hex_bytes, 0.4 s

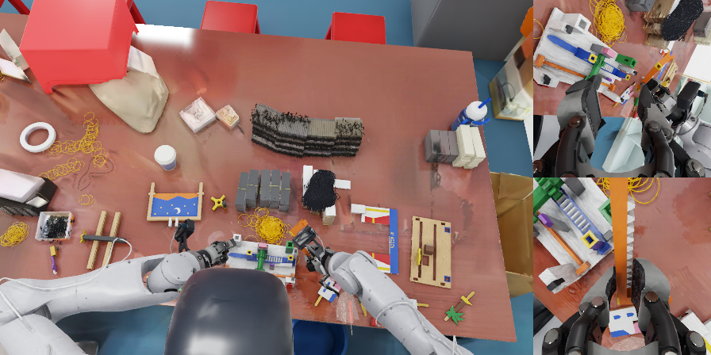R 151 1287 356, -40 82 41, 74 3 67, 15. L -97 1166 347, 50 70 51, 62 -70 36, 35. Camera 1396, 1 90 44, 100 -1 0

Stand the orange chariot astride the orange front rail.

86471E732818A628C1FFF647A268D978291C901B3C
